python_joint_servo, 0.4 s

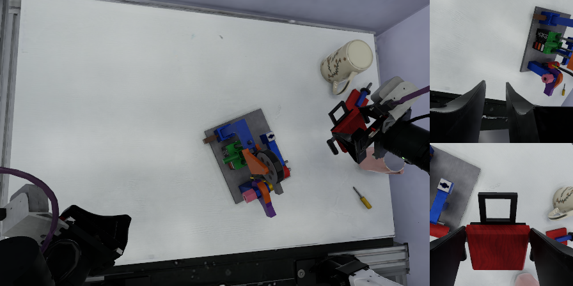R joints 14 93 101 -56 -11 -32, 393 -195 268, 60 35 -72, 68 -69 24, 72. L joints 6 56 68 -66 16 -40, 216 261 229, 58 -22 -79, 47 -70 54, 23. Camera 297 199 700, 12 -23 -97, -2 -97 23
right.servo_j([0.238, 1.615, 1.757, -0.970, -0.196, -0.556])
right.gripper.move(0.072)
left.servo_j([0.098, 0.985, 1.179, -1.160, 0.274, -0.690])
left.gripper.move(0.023)

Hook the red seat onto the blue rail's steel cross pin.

right.servo_j([0.174, 1.505, 1.605, -1.074, -0.293, -0.366])
right.gripper.move(0.032)
